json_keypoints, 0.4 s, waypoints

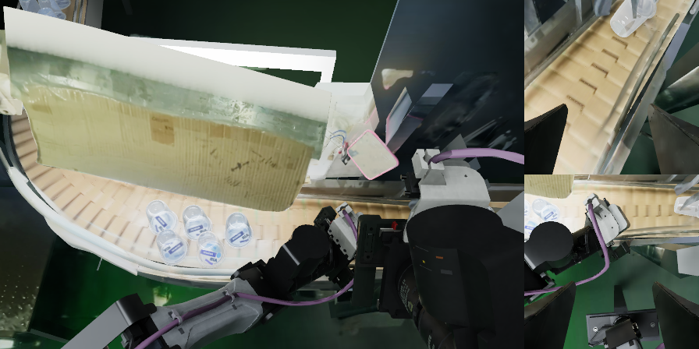R 177 -209 377, 76 -7 -65, -9 -100 0, 72. L 290 -240 120, 43 -85 -30, -89 -46 0, 77. Camera 45 -46 811, 52 -4 -86, -7 -100 0
{"right": {"points": [85.9, -200.7, 454.7, 181.0, -163.5, 376.6, 172.4, -255.2, 376.8]}, "left": {"points": [237.8, -138.2, 156.4, 247.0, -262.1, 120.3, 332.9, -218.0, 119.9]}}

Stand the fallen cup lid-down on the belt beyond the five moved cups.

{"right": {"points": [85.9, -200.7, 454.7, 181.0, -163.7, 376.6, 172.4, -254.9, 376.7]}, "left": {"points": [271.1, -201.8, 128.7, 256.7, -327.7, 103.5, 348.7, -301.9, 103.5]}}
